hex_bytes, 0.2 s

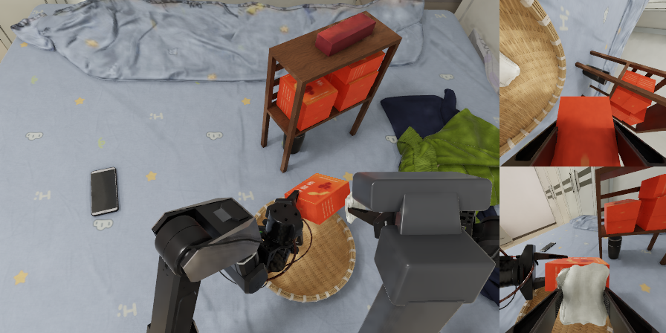R 252 623 299, -61 57 55, 74 18 65, 42. L 131 690 331, 39 42 82, -27 -80 54, 49. Camera 876, 2 85 53, 100 -2 0

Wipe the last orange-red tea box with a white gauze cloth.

7FE7DB8147C07F27F9FFF7EB8057EE8027E2806EFE
